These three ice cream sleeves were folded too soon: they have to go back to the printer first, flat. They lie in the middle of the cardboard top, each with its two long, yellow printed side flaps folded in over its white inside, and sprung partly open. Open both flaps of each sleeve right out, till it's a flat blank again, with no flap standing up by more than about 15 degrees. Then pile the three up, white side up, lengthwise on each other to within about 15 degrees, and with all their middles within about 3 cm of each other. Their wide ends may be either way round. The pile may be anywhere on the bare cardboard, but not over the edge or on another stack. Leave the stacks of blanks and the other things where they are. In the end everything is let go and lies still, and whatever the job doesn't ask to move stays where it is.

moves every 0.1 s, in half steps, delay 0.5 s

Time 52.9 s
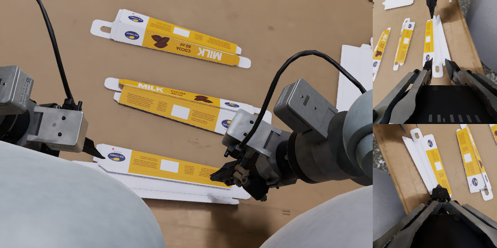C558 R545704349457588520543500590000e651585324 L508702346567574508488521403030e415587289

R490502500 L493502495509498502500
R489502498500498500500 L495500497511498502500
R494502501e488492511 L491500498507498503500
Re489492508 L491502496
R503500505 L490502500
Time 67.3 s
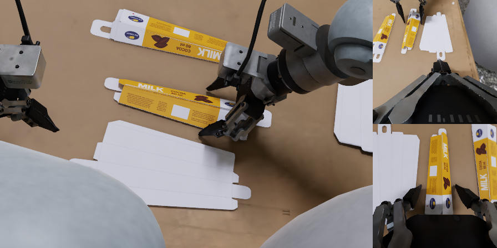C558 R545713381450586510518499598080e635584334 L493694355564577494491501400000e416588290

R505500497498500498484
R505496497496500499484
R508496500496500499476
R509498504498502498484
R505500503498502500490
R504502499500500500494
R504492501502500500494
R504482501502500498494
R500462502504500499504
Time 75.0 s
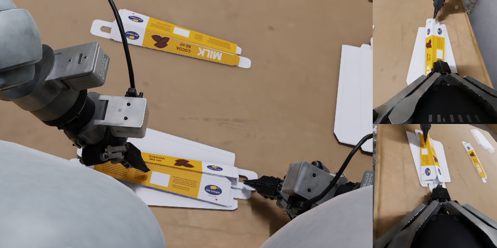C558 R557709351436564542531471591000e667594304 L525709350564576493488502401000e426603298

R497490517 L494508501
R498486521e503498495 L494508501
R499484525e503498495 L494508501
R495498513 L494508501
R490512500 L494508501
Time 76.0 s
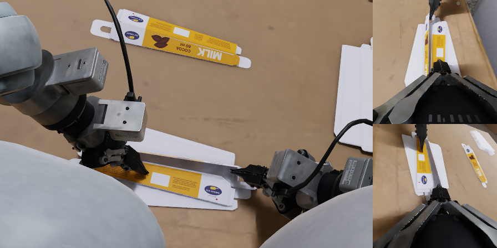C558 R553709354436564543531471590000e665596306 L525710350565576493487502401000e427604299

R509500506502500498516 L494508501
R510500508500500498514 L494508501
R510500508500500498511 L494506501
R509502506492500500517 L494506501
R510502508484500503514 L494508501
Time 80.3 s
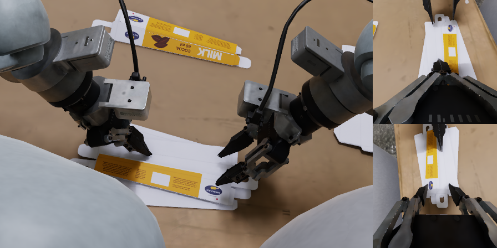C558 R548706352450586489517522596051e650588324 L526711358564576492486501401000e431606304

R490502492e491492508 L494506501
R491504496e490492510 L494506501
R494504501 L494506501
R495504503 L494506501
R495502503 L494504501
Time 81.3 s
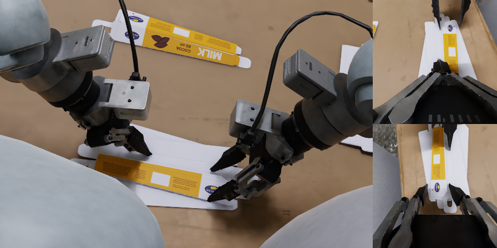C558 R547709348449586490516521596051e649588324 L526711358564576492486501401000e431606304

L494504499
L494506501
R495500497500498500500 L494506501
R493498495 L494506499
R492498491 L494506499
R492498489 L494506501
R491498486 L494506501
R492498481 L494506499
R492496483e495490507 L494506499
R493496487e493488508 L494506501
R496494489 L494506501
R494490489 L494506499
R494488489 L494506499
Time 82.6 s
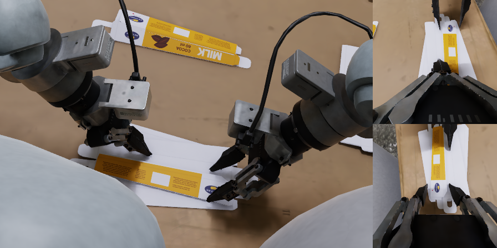C558 R546709348450586491516520597052e649588325 L526711358564576492486501401000e431606304

R494486489 L494506501
R493482487 L494506501
R493478485 L494506501
R488474472 L494506501
R486472462e508480500 L494506501
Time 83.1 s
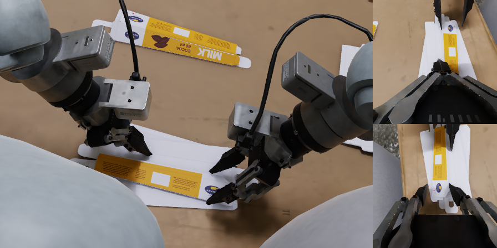C558 R546708347450586491516520597052e649586325 L526711358564576492486501401000e431606304

R485478448e506484499 L494506501
R484484442498494502500 L492506502
R485498438496494503500 L492506502
R486510442 L492506502
R489522449 L492506502
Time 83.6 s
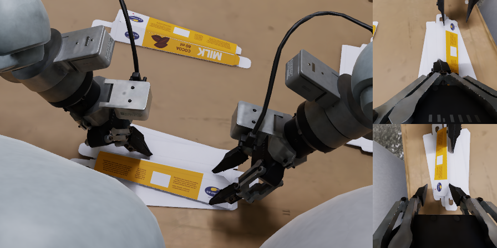C558 R546704344450586492517519597052e651584324 L526711358564576492486501401000e431606304

R489526449494496501500 L493506504
R492524461 L491506504
R491516486 L490506502
R493508497 L492506502
R495506497 L492506502
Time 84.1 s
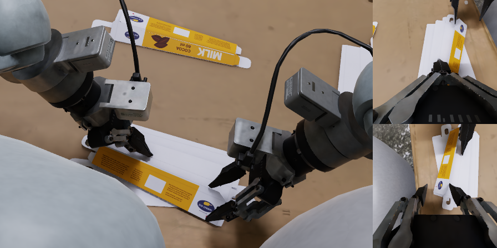C558 R545705337450586492516518597053e652584324 L526711357564576492486501401000e431606304

R495494497 L492506502
R495482497 L492506502
R495482495 L492506502
R494478499e500478508 L492506502
R493476504e498474509 L492506502
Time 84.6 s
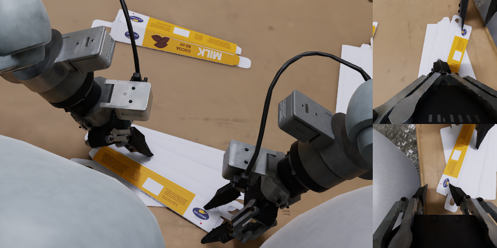C558 R544708333450586489515521597052e651586324 L526711357564576492486501401000e431606304

R493476506 L492506502
R492478502 L492506502
R494480499 L492506502
R494480501 L492506502
R492480502 L492506502
R493480504e496478509 L492506502
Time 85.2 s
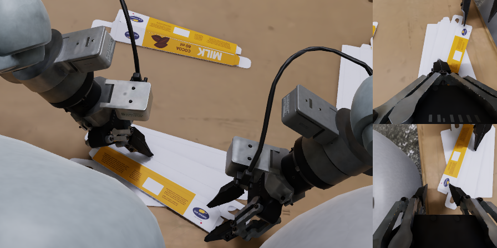C558 R544704333450586489515521597052e651583325 L526711357564576492486501401000e431606304

R492486502e494480509 L492506502
R492492502 L492506502
R491494498 L492506502
R492492500 L492506502
R492492500 L492506502
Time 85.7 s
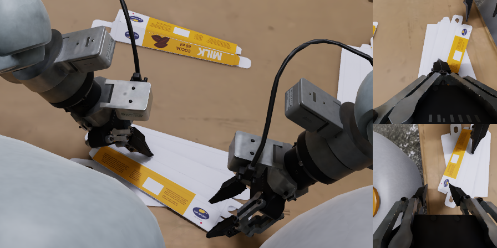C558 R544701333450586489515522596052e652581325 L526711357564576492486501401000e431606304

R494494499 L492506502
R496498501 L492506502
L492506502
L492506502
L492506502
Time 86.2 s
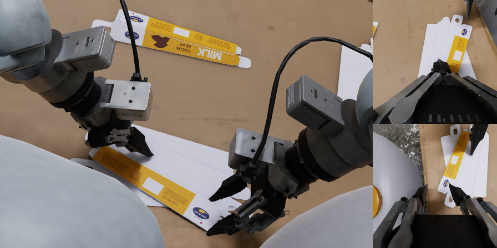C558 R544701333450586489515521597052e651579326 L526711357564576492486501401000e431606304

L492506502
R492504491 L492506502
R482508483 L492506502
R470514465 L492506502
R466520454 L492506502
R471522459498496500500 L492506502
R479524470 L492506502
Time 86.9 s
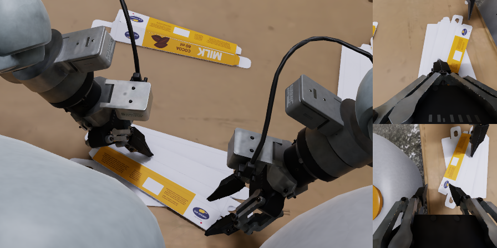C558 R543700333450586490515520597052e650580326 L526711357564576492486501401000e431606304

R494526489 L492506502
R502528498e485506507 L492506502
R510518508e491496506 L492506502
R516508517 L492506502
R524504526 L492506502
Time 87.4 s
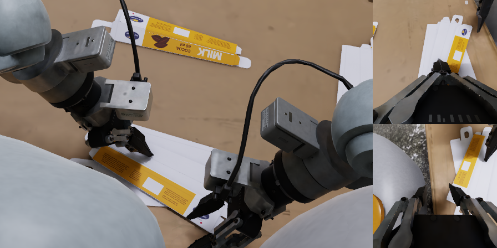C558 R536704326450586489513521597052e647584327 L526711357564576492486501401000e431606304

R528504527 L492506502
R528504527 L492506502
R529506533 L492506502
R527506531 L492506502
R525506532 L492506502
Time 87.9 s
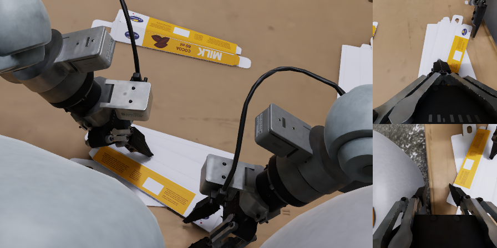C558 R538707328449585488513521597052e645584328 L526711357564576492486501401000e431606304

R518492519 L492506502
R511480504 L492506502
R506480521 L492508502
R506488546 L492510502
R508498549e498502500 L492510502
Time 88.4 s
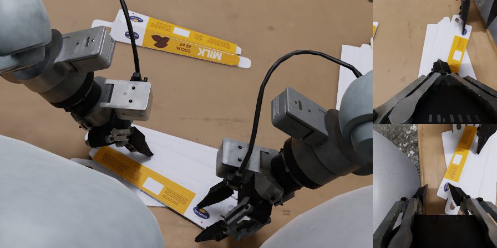C558 R542707334449585488512521597052e647582328 L526711358564576492486501401000e431606304

R507504542e498508498 L492510502
R507510531 L492510502
R507510535 L492510502
R506508527 L492510502
R504508520 L492510502
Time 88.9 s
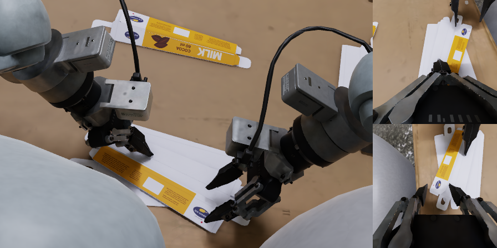C558 R544704342450586489513520597052e647579329 L526711358565576492486501401000e431607304

R502512510 L492508502
R501514504 L492508500
R502516498 L492510502
R502514498 L492510502
R503514495 L492510500
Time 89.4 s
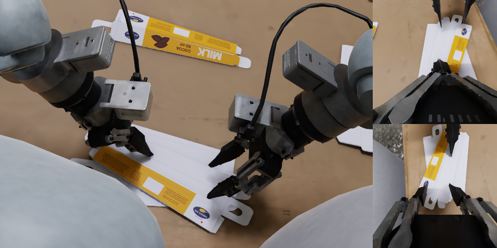C558 R546705349450586489513521597052e645580329 L526711358565576492486501401000e431607304

R503516495 L492508500
R503514493 L492508502
R503510493 L492510502
R501506496 L492510500
R501506496 L492508500
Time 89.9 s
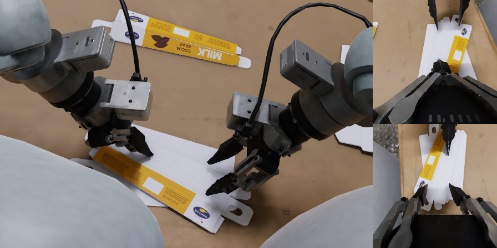C558 R545708350450586489513520597052e644581330 L526711358565576492486501401000e431607304

R501504496 L492508500
R503504495 L492510502
R503504495e505508495 L492510502
R501504496 L492510500
R502502498 L492508500
R502502498 L490508500
R502502498 L492510500
R502488498 L492506500
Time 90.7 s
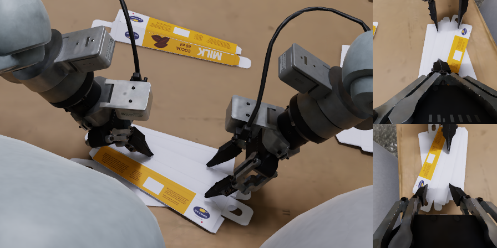C558 R546709350450586489513520597052e644582330 L526711358565576492486501401000e431607304

R502476498 L490504500
R494474481 L492504500
R482478471 L492506500
R473484448 L492506500
R468486437 L492506500
R475490448 L492506500
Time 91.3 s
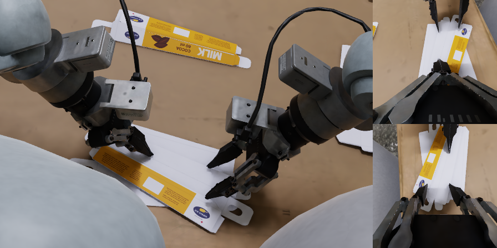C558 R546708348450586488513522597052e645583329 L526711358565576492486501401000e431607304

R473492448 L492506500
R473496448 L492506500
R475494450 L492506500
R479498459 L492506500
R481504467 L492506500
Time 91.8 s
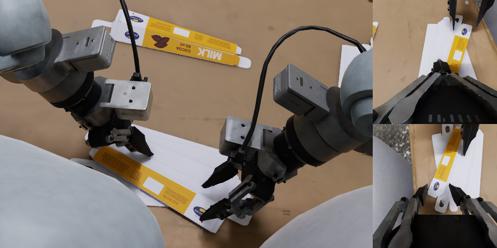C558 R542706336450586488513521597052e647583328 L526711358564576492486501401000e431607304

R487512476 L492506500
R493516495 L492506500
R504510520 L492506500
R512504528 L492506500
R522504534 L492506500
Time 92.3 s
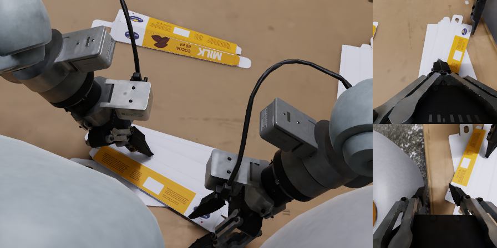C558 R538707326450586489514521597052e647586327 L526711358564576492486501401000e431607304

R531504541 L492506500
R531502542 L492506500
R529502543 L492506500
R527502550 L491506498
R527502552 L491506496
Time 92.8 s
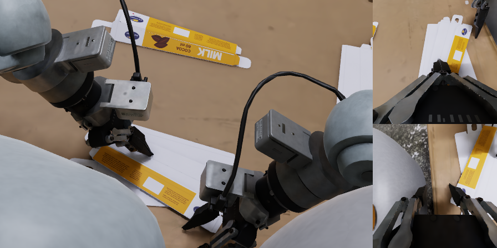C558 R538708326449585487512522597052e647587327 L526711358564576492486501401000e431607304

R520486539506502499500 L491506496
R511472524506502499500 L491506496
R504472540 L493508495
R502480559 L493510495
R503488561 L493510495
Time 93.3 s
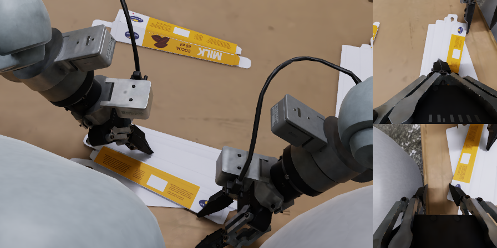C558 R543709331449585486512523597052e648584326 L526711358564576493487502401000e431606304

R501496553 L493508495
R499500545 L493508495
R500500549 L493508495
R500498541 L493508495
R497496535 L493508495
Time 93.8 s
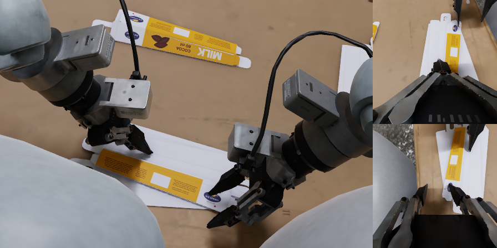C558 R546705340450586488513521597052e648581327 L526711358564576493486502401000e431607304

R497496525 L493508495
R496500519 L493508495
R497504513 L493508495
R496508509 L493508495
R495504507 L493508495
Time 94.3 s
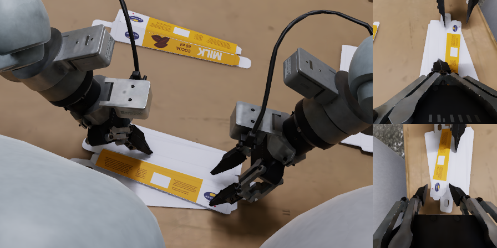C558 R547707347450586487513522597052e646582328 L526711358564576493486502401000e431607304

R495504507 L493508495
R497506507 L493508495
R497506505 L493508495
R497502505 L493508495
R497502505 L493508495
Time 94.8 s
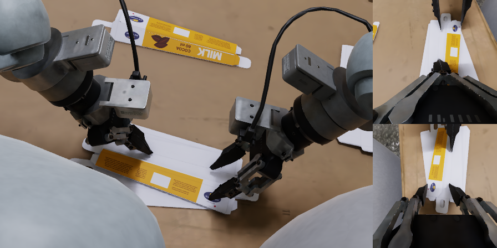C558 R547708348450586488513521597052e645582329 L526711358564576493486502401000e431607304

R497502505 L493508495
R499502504 L493508495
R499502504 L493508495
R499502504 L493508495
R499502504 L493508495
R499502504 L493508495
R498496498502516500500 L493510495
R496488491502532500500 L493512495
R496490482500522500500 L493512495
R492494479 L493512495
R490498492 L493512495
R493502495 L493512495
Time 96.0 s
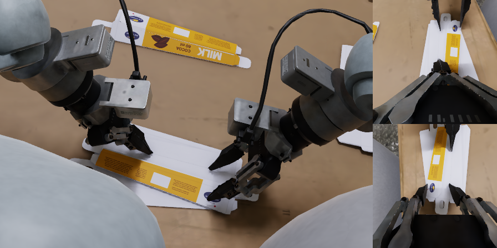C558 R546709349449586491517520596052e646583328 L526711358564576493486502401000e431607304

R492500493 L493512495
R492500489 L493512495
R493500487 L493510495
R492498483 L493510495
R493498485 L493512495
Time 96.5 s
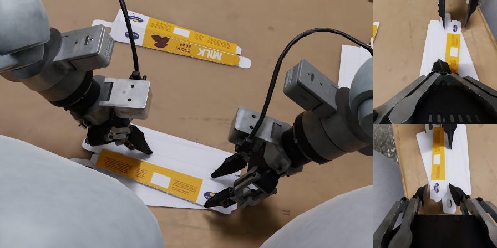C558 R546709346449586496527520594052e650585325 L526711358565576492486502401000e431607304

R493496487 L493512495
R496494491 L493510495
R496492491 L493510495
R496488491 L493512495
R496486491e499484506 L493512495
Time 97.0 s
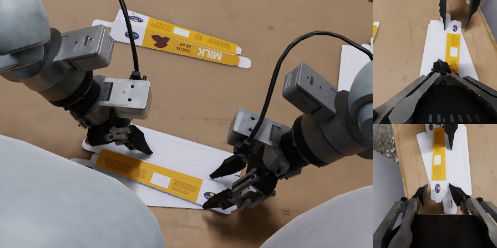C558 R545709345449586496527520594052e650585325 L526711358565576492486502401000e431607304

R494484491e499484506 L493512495
R494484489 L493512495
R495488497 L493512497
R496492503 L493512497
R497496507 L493512495
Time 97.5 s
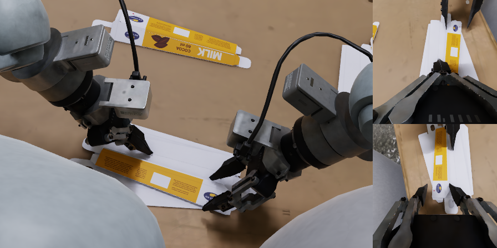C558 R546708345449586496527520594053e650585325 L526711358565576492486502401000e431607304

R497496507 L493510495
R498500509493500504500 L493510497
R499502513485500505500 L493512497
R497504515481500506500 L493512495
R497504515489500504500 L493510495
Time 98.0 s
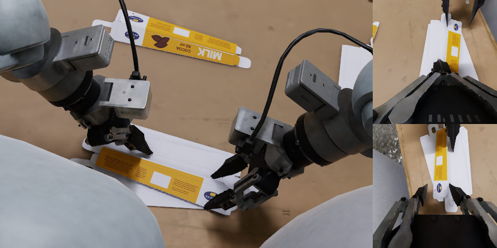C558 R546706344449586495527521594053e650583326 L526711358565576492486502401000e431607304

R497500513 L493510497
R496496509 L493512497
R495494507 L493512495
R495496507 L493510495
R495496507 L493510497
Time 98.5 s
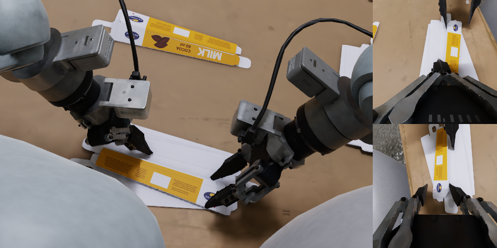C558 R546708345447583485525532591053e648583327 L526711358565576492486502401000e431607304

R497496507 L493510497
R499496504 L493512495
L493512495
L493510497
R498502500 L493510497
R497506496500502502500 L493512495
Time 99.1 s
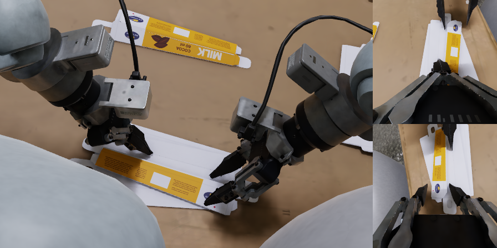C558 R546707346446583485525532591053e647584327 L526711358565576492486502401000e431607304

R496506493 L493512495
R499506486 L493510495
R497502486 L493510497
R497502486 L493512497
R500498490 L493512495
R500494492 L493510495
R500492492 L493510497
R500490490 L493512495
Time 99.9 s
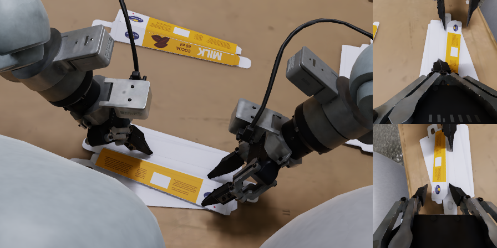C558 R545708345445583486526532591053e647585327 L526711358565576492486502401000e431607304

R499488488 L493512495
R499486486 L493510495
R497484484 L493510495
R497482484 L493512497
R497482484 L493512497
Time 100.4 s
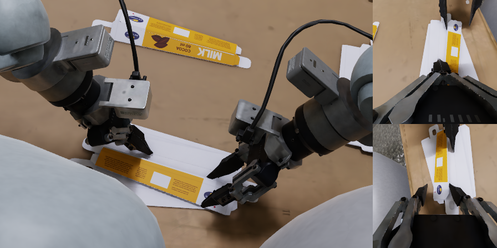C558 R544707345445583487526532591053e648584326 L526711358565576492486502401000e431607304

R496482482 L493510495
R498490490 L493510495
R499496496e497490505 L493510495
Re495492505 L493512495
L493512495
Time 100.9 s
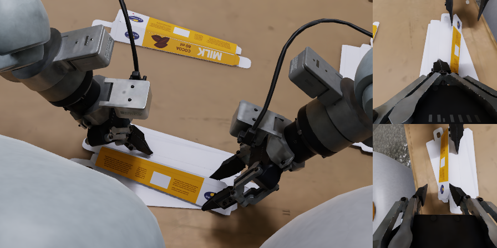C558 R544703341445583486526532591053e650582326 L526711358565576492486502401000e431607304

L493510495
L493510495
L493510495
L493512495
R496498489 L493512495
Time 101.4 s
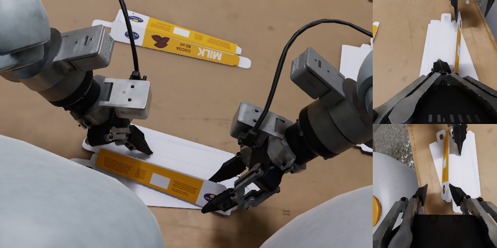C558 R543701340445582486526532591053e650581326 L526711358565576492486502401000e431607304

R493494477 L493510495
R491498467 L493510495
R493504467 L493512495
R493514467 L493512495
R495518468 L493510495
R495514477 L493510495
R496514482 L493510495
R498516488 L493512495
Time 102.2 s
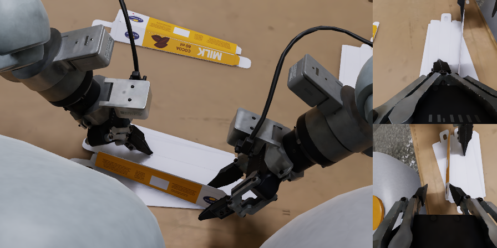C558 R542701336445583487526531591053e650581326 L526711358565576492486502401000e431607304

R498518490 L493512495
R499516494 L493510495
R501514496 L493510495
R502514498 L493512495
R502516500 L493512495
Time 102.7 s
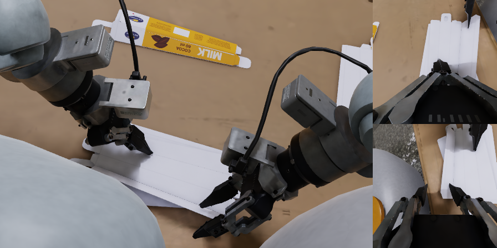C558 R541704331445583486525532591052e650584325 L526711358565576492486502401000e431607304

R502512500 L493510495
R502510500 L493510495
R504508499 L493512495
R504508499 L493512495
R504508497 L493510495
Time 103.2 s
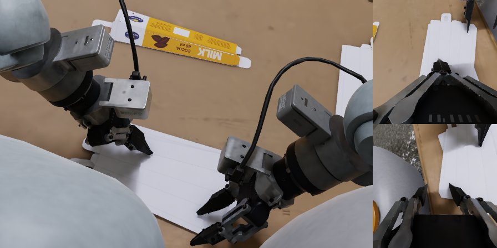C558 R540707331445582486525532591052e649585325 L526711358565576492486502401000e431607304

R504508497 L493510495
R504508497 L493510495
R504508497 L493512495
R504508497 L493512495
R504508499 L493510495
R504508499 L493510495
R504492497 L493494495
R504476497 L493478495
R503464522504500497500 L483462497
R500460547510498498500 L482446504501500496500
R500470567510498500505 L471444508503500495500
R499480572508498498505 L462450506
R503488581510500498500 L460452506503500495500
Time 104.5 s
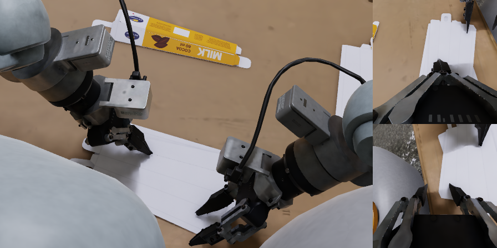C558 R541706330446583486526532591052e649584326 L524711357563577492487500401000e430605303

R502490557506500499500 L477464507
R503494554506500499500 L471470508
R501496565506498499500 L464466503
R501492584508498498500 L449462509502498498500e480482472
R502494559506500499500 L471472510e488492480
